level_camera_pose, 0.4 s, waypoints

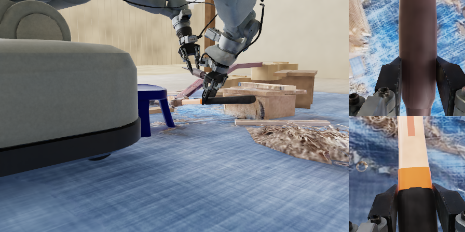R 112 164 1131, -28 89 37, 69 -8 72, 31. L 86 72 1338, 25 90 -36, -95 15 -29, 26. Camera 245, 0 19 98, 100 0 0
R528541533472589537569492572031 L522518585525590464405515471026

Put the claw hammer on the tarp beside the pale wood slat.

R534531532474592530552488584000 L522518584525589463405514471000
